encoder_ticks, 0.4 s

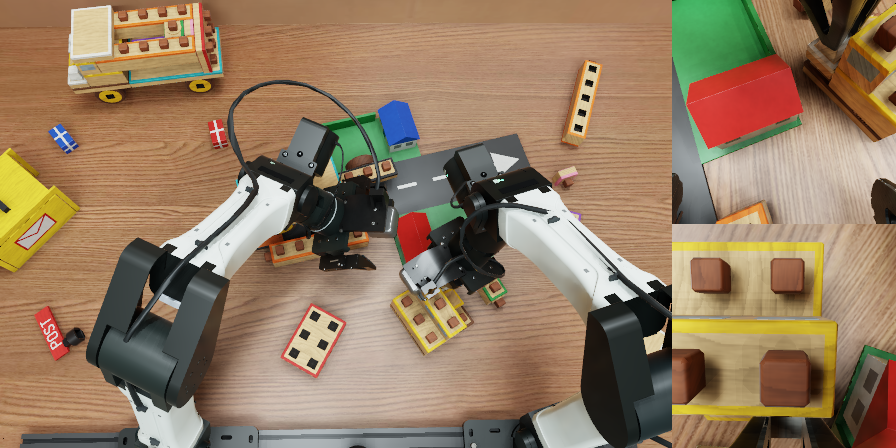R joints 17 99 61 -59 -15 -105, 242 -131 63, -16 22 -96, 85 52 -2, 17. L joints -26 110 71 -35 42 68, 302 -24 86, -11 -69 -71, -99 17 -1, 92. Camera 31 40 899, 34 -1 -94, -2 -100 0
2244,3171,2746,1377,1876,849,17,1756,3302,2854,1646,2529,2817,92

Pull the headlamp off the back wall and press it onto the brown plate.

2242,3189,2716,1404,1885,844,0,1756,3302,2854,1646,2529,2817,94
